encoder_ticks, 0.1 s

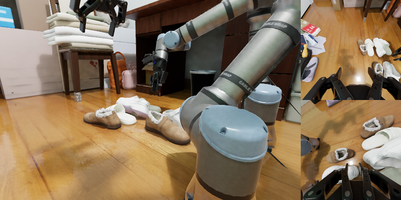R joints -72 -94 -111 -68 117 -58, 454 -85 184, -18 42 -89, 94 -19 -28, 40. L joints -44 -53 -111 -85 71 42, 371 280 414, 47 0 -88, 0 -100 -1, 88. Camera -64 522 339, 66 -71 -26, -73 -68 0
1229,979,783,1279,3376,1386,40,1545,1447,779,1079,2853,2524,88

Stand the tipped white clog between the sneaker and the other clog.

1154,871,836,1336,3496,1642,40,1545,1447,779,1079,2853,2524,88
